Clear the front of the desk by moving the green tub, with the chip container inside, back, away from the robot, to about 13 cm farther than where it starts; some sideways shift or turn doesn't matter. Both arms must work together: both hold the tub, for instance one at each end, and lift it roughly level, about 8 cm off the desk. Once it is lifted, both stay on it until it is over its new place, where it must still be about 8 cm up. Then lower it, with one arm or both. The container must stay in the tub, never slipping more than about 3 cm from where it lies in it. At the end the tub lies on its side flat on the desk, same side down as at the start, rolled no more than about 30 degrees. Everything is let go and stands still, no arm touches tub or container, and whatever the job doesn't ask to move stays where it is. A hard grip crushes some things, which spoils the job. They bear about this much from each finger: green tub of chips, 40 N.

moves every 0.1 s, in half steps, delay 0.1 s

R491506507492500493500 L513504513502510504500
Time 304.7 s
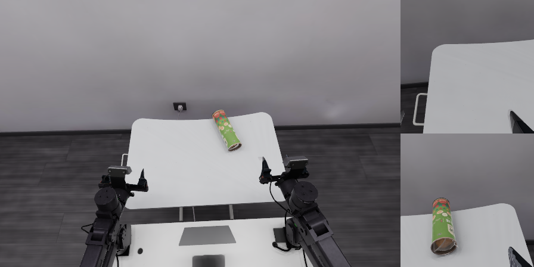C560 R561691337481518597597517516088 L429702331507535593600502492088

R483512515485500487500 L524510524503522508500
R472512528480500478500 L549510550509540515500
R463514539476500472500 L567508569515552519500
R450524553470500466500 L588504589524564524500
R443528560467502463500 L599496603530570524500
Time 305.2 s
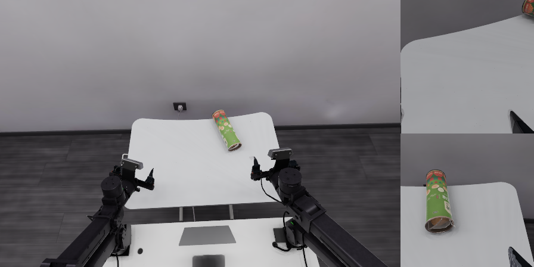C560 R553699343485545588599500517088 L441713341531544584591511461088

R439532562463502461500 L604496614530574524500
R437540562461502459500 L606512608524574526500
R440550558457500457500 L609528600518574529500
R440552556457500457500 L609540594514574529500
R446548548459500459500 L600544583508568527500
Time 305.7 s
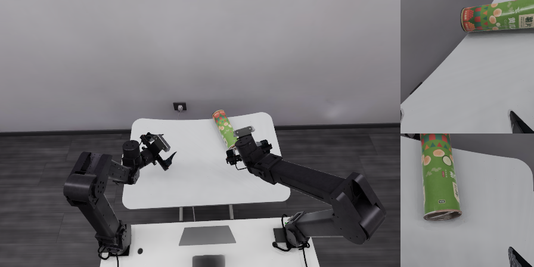C560 R535710359503575567594474524088 L466717369567541562551535421088

R453544543461500461500 L591542573506562527500
R466534532468502468500 L572536555504552522500
R474528524474502472500 L559532542503544518500
R485518515482502479500 L542524525499532512500
R493512510487500483500 L531514514499524508500
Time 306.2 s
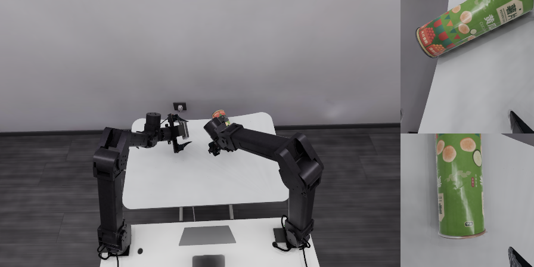C560 R525719369521586546586462533088 L483726385578552536512544411088

R502502502495500490500 L516504501500514502500
R504496498498502494500 L506500494500506500500
R504494498 L504496494
R504494498 L504496496
R506496498 L502496496
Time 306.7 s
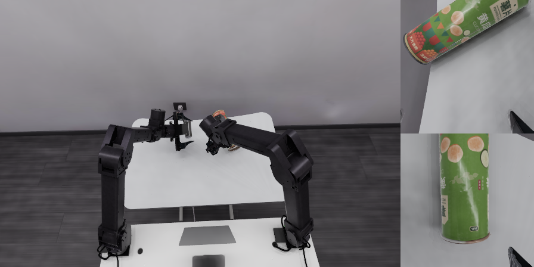C560 R524720369523587543585460534088 L484727386578553532507544411088

R506494498 L502496496
R504496500 L502496496
R502496500 L502496498
hold
hold
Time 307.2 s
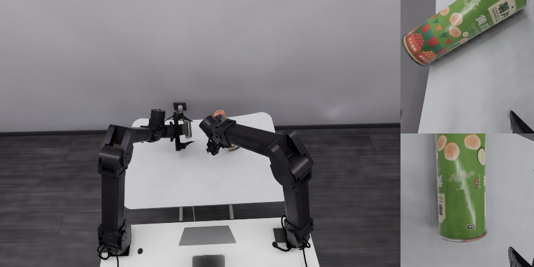C560 R525720369525587543585459534088 L485727385579553531506544410088

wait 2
R509526509
R521552518
R519548515
R513544519
R504542522
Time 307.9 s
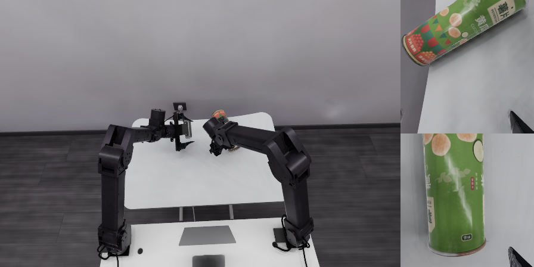C560 R528726372526586544585458532088 L485727385579553531506544410088

R509548521
R507540517
R501524510
R501522508
R501524508
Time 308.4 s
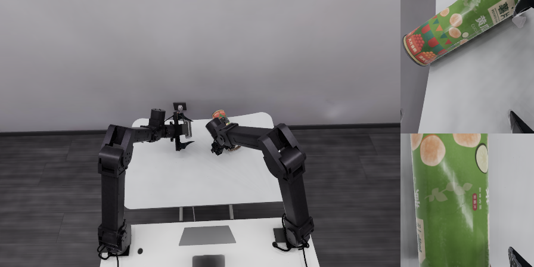C560 R530733376526586544585458532088 L485727386579553531506544410088

R504526506
R502522506
R502520506
R502520504
R500516504
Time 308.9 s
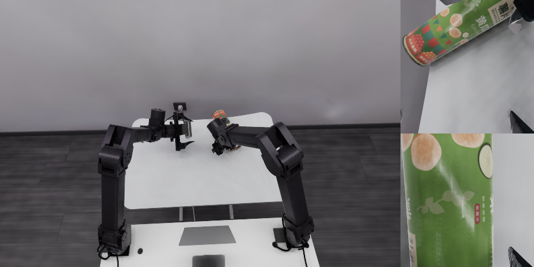C560 R531737377526586544585458532088 L485727386579553531506544410088

R500514504
R500512502
R498510502
R496508500498500502473
R496508500498500502473
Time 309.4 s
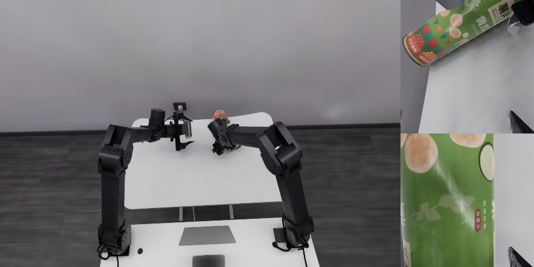C560 R532738378526586544585458532076 L485727386579553531506544410088

R498508500498498502485
R498506498498498502493
R498506498498500502493
R498506498498500502493
R498506498
R498506498
R498506498
R498506498
R498506498
R498504498
R498504500
R498506498
R502502500502494502490
R508498501504486502490
R514498507502470502490
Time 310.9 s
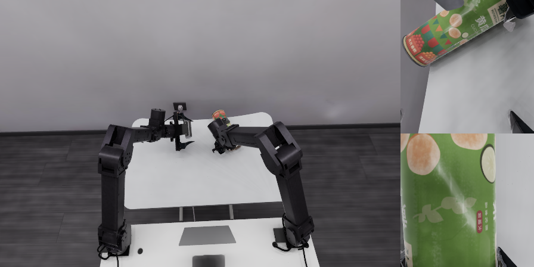C560 R531738378523586546584459535069 L485727386579553531506544410088

R521500512500458500490
R529500518500444498490
R529498520500436498490
R524498524498430496490
R522498526500430496490
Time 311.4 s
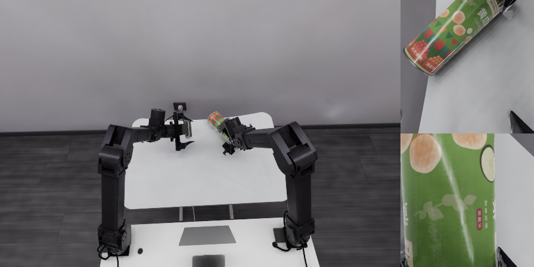C560 R537738383500586551565461565069 L485727386579553531506544410088

R516498527500428496490
R514498529500428496490
R508498533500430494490
R504498530500430494490
R498500524500436496490
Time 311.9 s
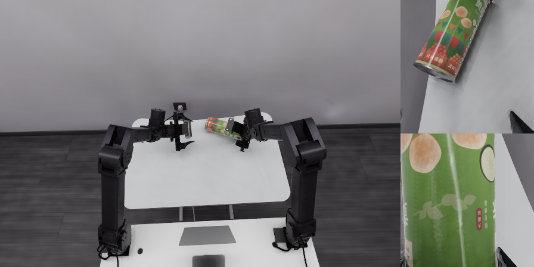C560 R541739392475586544523461589069 L485727386579553531506544410088

R497500520500444496490
R495500512498458496490
R496500506498470498490
R496500498498484498490
R498498494498492498490
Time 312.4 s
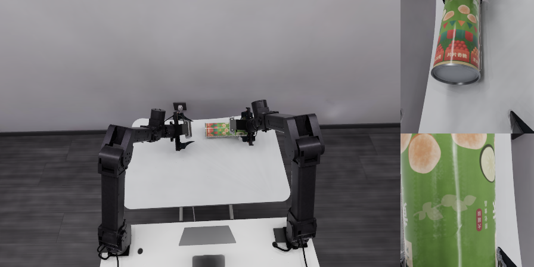C560 R541739396463586536496460592069 L485727386579553531506544410088

R498498494
R498500494
R498500496
R498500496
R498500496
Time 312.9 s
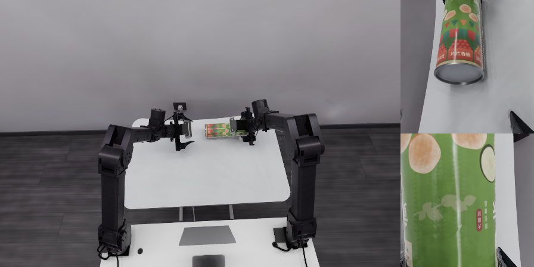C560 R541739396463586535494461592069 L485727386579553531506544410088

R498500496
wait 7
L525512508
L553522516
L561530518498498500500
L551538520496494502500
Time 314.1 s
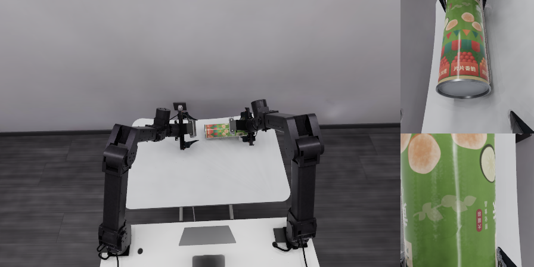C560 R541739395463586534494461592069 L493729387580552530505544410088

L538536525498494502500
L530534522
L527530516
L515520511
L511518511
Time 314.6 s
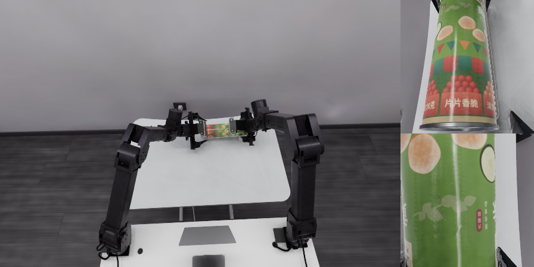C560 R541739395463586534494461592069 L501734391580552530506543410088

L511518513
L511520509
L512520507
L509518509
L507516509
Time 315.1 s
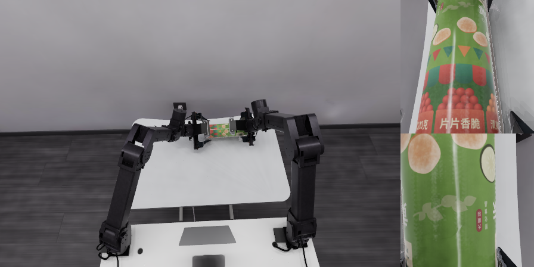C560 R541739395463586534494461592069 L505736392580552530506543410088

L506514506
L504514506
L502512506
L500512506
L498510504500496502473
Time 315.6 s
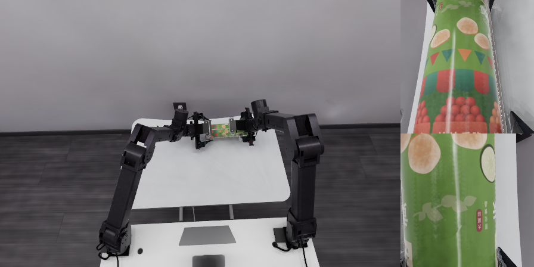C560 R541739395463586534494461592069 L506737393580552531506544410088

L498512504500496502473
L498510504500496502485
L495506508502496502493
L495506508502496502493
L495506508502496502493
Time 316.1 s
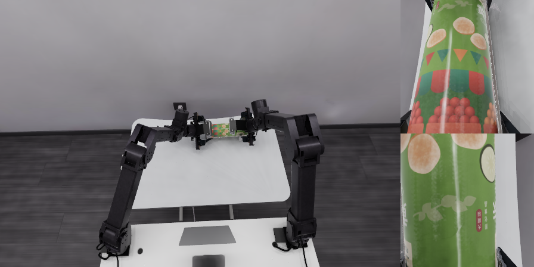C560 R541739395464587534494461592069 L506738392580552530506543410069

L496506506
L496506506
L496504504
L496504504
L496506504
L496504504
L496504504
L496506504
L496504504
R498482500 L496486502
R498462500 L498466500
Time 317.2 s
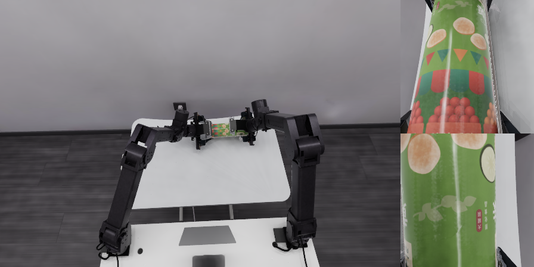C560 R541739396464587535494461592069 L507738393580552530506543410069

R502428504 L502432502
R501400512 L503398510
R507396521506496504490 L509394517504498498490
R511410521504496504490 L513406515
R505448510 L510444507
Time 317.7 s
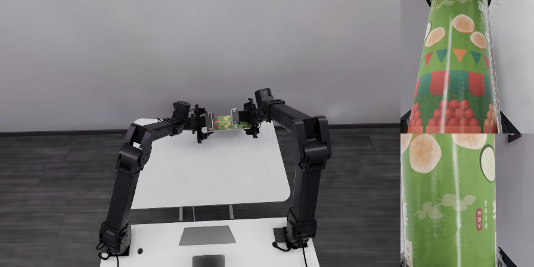C560 R544721397465587534492462592069 L509721394578553532508543410069

R498474504 L502472500
R494488504 L498484500
R494488506 L498484502
R494488506504498504490 L498482502
R494488506 L498484502
R494488506 L498484502
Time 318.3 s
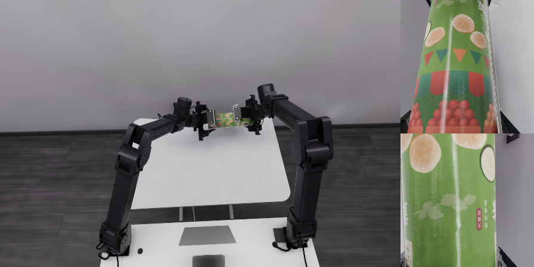C560 R544719397464587533492462592069 L509719394578554532508542410069

R496492504 L500488502
R498496504 L500492500
L502494498
L502496500
L502496500
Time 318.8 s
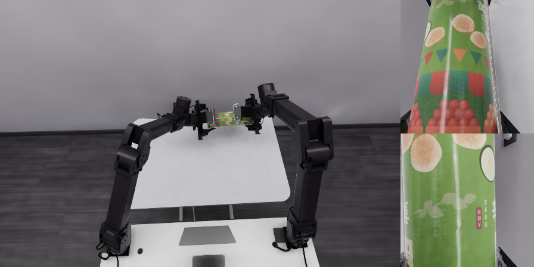C560 R543718398463587533492461592069 L509718395578553532507543410069

L502496498
L502496498
L502496500
hold
L502498498
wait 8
R507500521 L509498519500498498490
R513500541500498500490 L515498537
R518506559 L520504554498496500490
R520514556494498500490 L520514554494496502490
R519514545494498500490 L517514545494496502490
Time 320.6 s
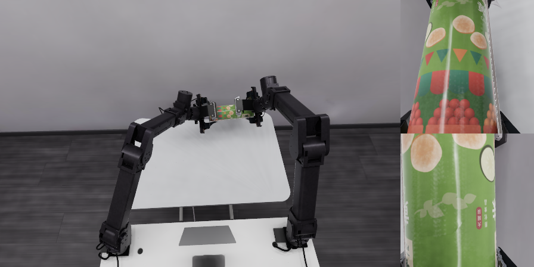C560 R546716409461585535490459591069 L511717405578552535510546412069

R515514535494500500490 L515514535494496502490
R512512529494500500490 L512514529494496502490
R510512523494500498490 L508514523494496502490
R509512517 L507514519496498502490
R507512513 L507514515
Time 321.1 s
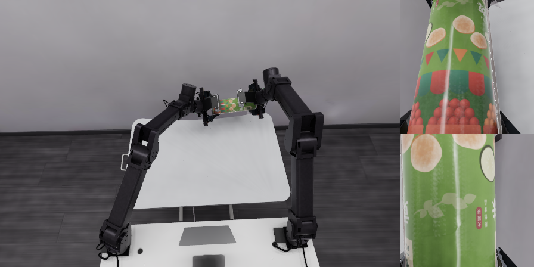C560 R549717418460585534489459591069 L514717413578552536511545412069

R505512508 L505514510
R506512506 L505514508496498502490
R505512508 L505514508
R505512510496500500490 L505514510496498502490
R505512508 L505514508496498504490
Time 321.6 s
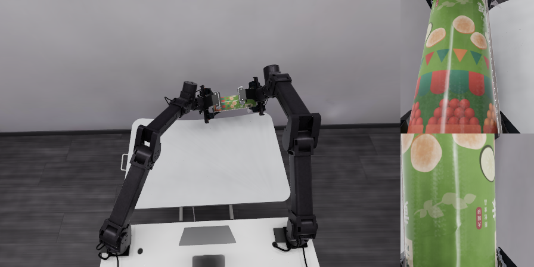C560 R550717421461586533488459591069 L515717417578551537512545412069

R504512500 L504514502496498504490
R502510496 L502514498
R502510496 L502514498
R502510496 L500514498
R500510496 L500514498
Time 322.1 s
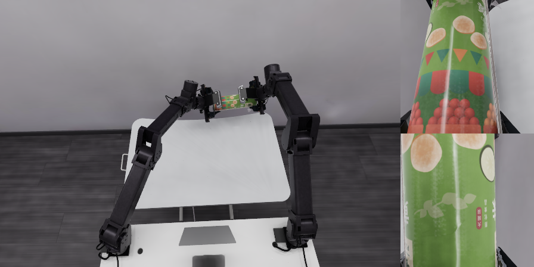C560 R550717422460586533488460591069 L515717417577552536512545411069

R500510496 L500512498
R500510498 L500512498
R500506498 L500510500
L500504500
hold
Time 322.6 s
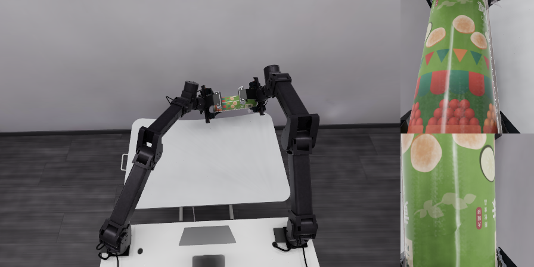C560 R550719421460586532488461591069 L516719417577553536512543411069

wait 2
R498522502 L500524502
R500548504 L500548504
R500562504 L500564504
R498560504 L498560504
R498548504 L498548504
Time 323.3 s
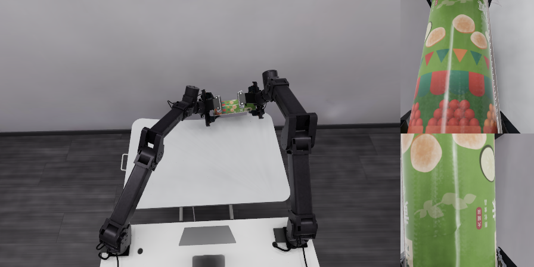C560 R550728421461587531488462592069 L516729417576554536512543410069

R498536506 L498536506
R498524504 L498524504
R498520504 L498520504
R498518504 L498518504
R498520502 L498520502
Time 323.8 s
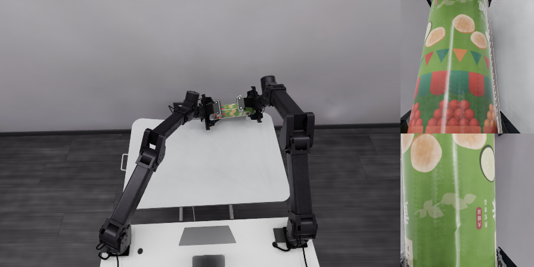C560 R550735422461587532488461591069 L516735417576553536512543411069

R498518502 L498518502
R498514502 L498514502
R498516502 L498514502
R500516502 L498516502
R498514502 L498512502
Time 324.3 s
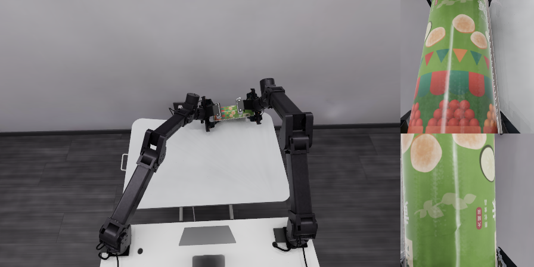C560 R550737422461586532488461591069 L516738417576553537512544411069

R498512500 L498510500
R498510498 L496510500
R498510498 L496510500
R498510498 L498510498
R498508496 L498510498
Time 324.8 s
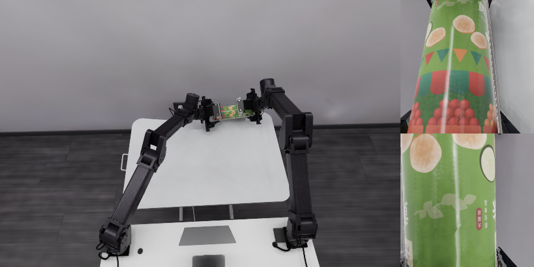C560 R550738422461586533488460591069 L516738418576553537512544411069

R498506496 L496510498
R498504496 L496508498
R498504496 L498508498
R498504496 L500508498
R498502496 L498508498
R498502496 L498506498
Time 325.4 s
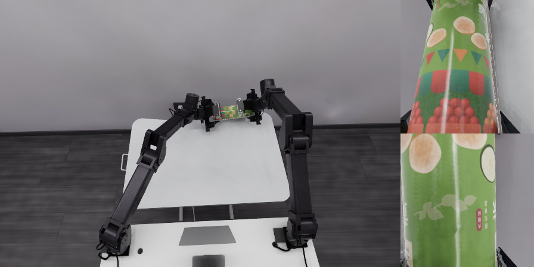C560 R550738422461586533488460591069 L516738418577552537512544411069

R498502496 L498506498
R498502496 L498506498
R498502496 L498506498
L498506498
L498504498
L498504498
R498502498 L498504498
R500502500498500500514 L498502498498500502514
R498502500498500500508 L498502498498500502508
R504500502
R519492515506504496500 L504492498
